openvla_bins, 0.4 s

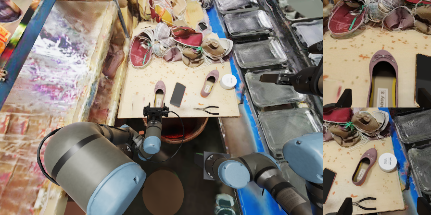R 412 -104 460, 6 -25 97, 100 9 -4, 88. L -28 -25 787, 6 -67 74, 100 2 -6, 88. Camera 869, -5 -28 -96

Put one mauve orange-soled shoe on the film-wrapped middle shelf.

128 128 128 128 128 128 255 130 133 169 129 129 129 255
